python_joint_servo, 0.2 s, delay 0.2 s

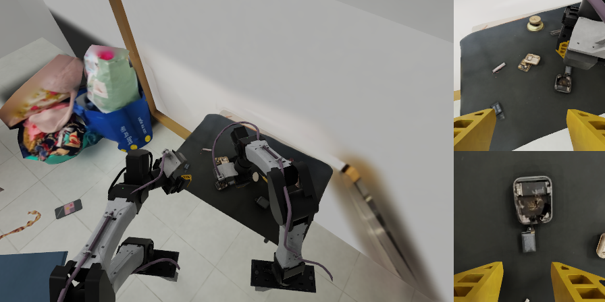R joints 25 112 78 -53 -11 -91, 323 -46 54, -3 21 -98, 90 43 6, 39. L joints 1 56 32 -19 36 31, 276 137 169, 61 -57 -54, -71 -71 -5, 59. Camera -100 -32 930, 53 3 -85, 9 -100 2
right.servo_j([0.430, 1.951, 1.357, -0.918, -0.193, -1.589])
right.gripper.move(0.039)
left.servo_j([0.015, 0.971, 0.560, -0.326, 0.626, 0.540])
left.gripper.move(0.059)

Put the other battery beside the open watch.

right.servo_j([0.344, 1.748, 1.301, -0.978, -0.180, -1.376])
left.servo_j([-0.033, 1.189, 0.717, -0.440, 0.469, 0.411])
left.gripper.move(0.035)
